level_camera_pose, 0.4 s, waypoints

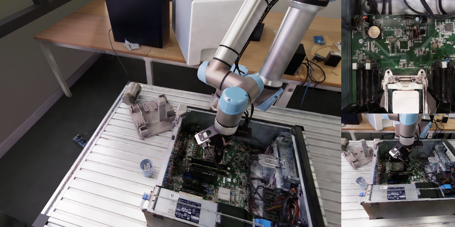R 186 687 418, 0 100 1, -26 1 -96, 69. Camera 725, 0 73 68, 100 0 0
R547672355500600501474501404069

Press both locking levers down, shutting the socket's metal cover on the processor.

hold
